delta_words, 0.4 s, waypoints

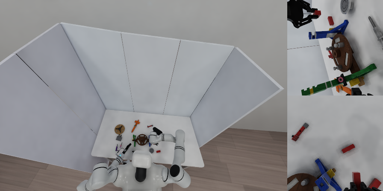R 92 1226 347, 10 99 13, 79 0 -61, 14. L -167 1251 342, 46 39 80, -33 91 -26, 0. Camera 1334, -1 77 63, 100 2 0

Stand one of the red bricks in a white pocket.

R left 58 up 15 near 2 tipaway 1 ccw 7 close 14 L left 1 tipleft 1
